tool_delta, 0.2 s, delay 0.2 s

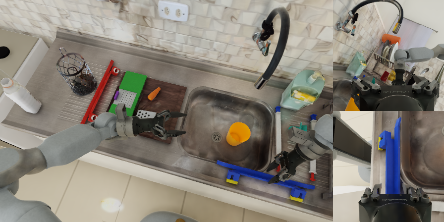R 391 865 119, -34 89 -32, 23 41 88, 51. L 69 720 280, 98 -17 -1, -10 -50 -86, 97. Camera 1025, 0 91 41, 100 0 0

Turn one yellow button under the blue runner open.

R500502513500500500501 L500500500500500500501
